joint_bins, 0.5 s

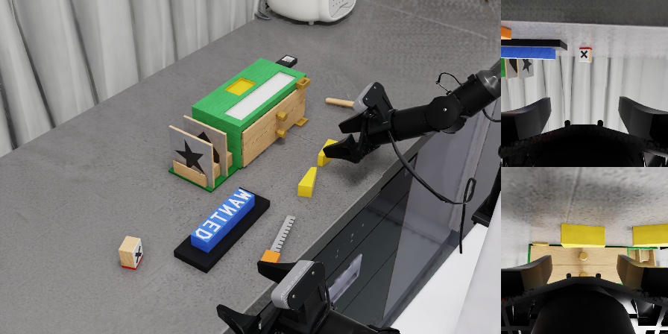R joints 41 79 -26 56 -26 -38, 313 -143 56, 84 20 -51, -23 97 1, 85. L joints 0 0 1 7 12 -9, 184 303 105, 99 2 -14, -2 100 -3, 89. Camera -188 752 806, 49 -60 -63, -78 -63 0

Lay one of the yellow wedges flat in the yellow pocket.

123 147 128 94 118 162 245 128 128 128 128 128 128 255
